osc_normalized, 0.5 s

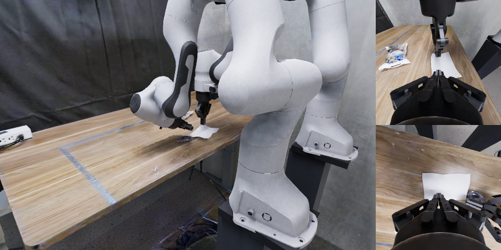R 450 -55 54, 0 0 -100, -21 98 0, 1. L 447 44 50, 0 -84 -55, -100 0 1, 2. Camera -213 734 466, 64 -66 -39, -72 -70 0

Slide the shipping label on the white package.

[-0.107, 0.055, -0.099, 0.001, 0.001, -0.018, 1.00, 0.000, 0.000, 0.000, 0.000, 0.000, 0.000, 0.99]
